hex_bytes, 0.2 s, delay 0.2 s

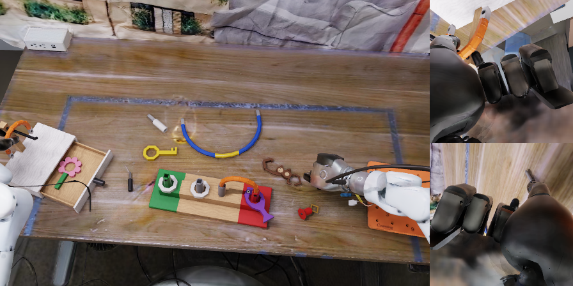R 305 1051 520, 23 87 44, 88 0 -47, 26, tips 0 -143 243, -1 -179 243, 9 -146 145, 33 -145 138, 48 -147 128. L -541 940 586, 19 87 45, -93 1 37, 25, tips -36 151 231, -35 184 230, -13 155 133, 7 158 128, 24 168 121. Camera 1105, 0 86 52, 100 0 0

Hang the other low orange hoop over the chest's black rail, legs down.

800800800800800800B0E8008008008008008008008008008008008008008008007857247088647D1869B49800800800800800800800800800800800800800800800
